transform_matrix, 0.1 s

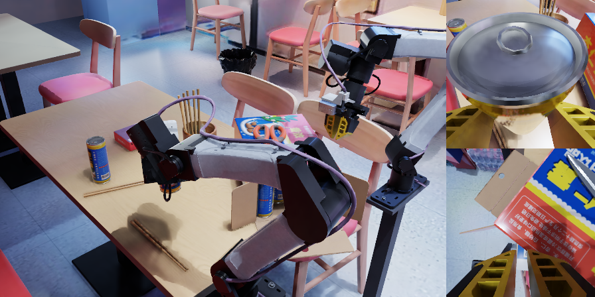R 108 -116 206, -4 46 -89, 99 10 1, 11. L 289 266 192, 71 -48 -52, -54 -84 4, 51. Camera -406 728 729, 64 -58 -51, -67 -74 0
right matrix: -0.096 0.995 -0.039 0.108 0.881 0.103 0.462 -0.116 0.464 0.010 -0.886 0.206; gripper: 0.011
left matrix: 0.456 -0.540 0.707 0.289 -0.250 -0.841 -0.481 0.266 0.854 0.042 -0.519 0.192; gripper: 0.051

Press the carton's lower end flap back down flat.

right matrix: -0.221 0.972 -0.078 0.094 0.877 0.233 0.421 -0.089 0.427 0.025 -0.904 0.208; gripper: 0.010
left matrix: 0.389 -0.579 0.717 0.294 -0.257 -0.815 -0.519 0.262 0.885 0.018 -0.466 0.169; gripper: 0.008
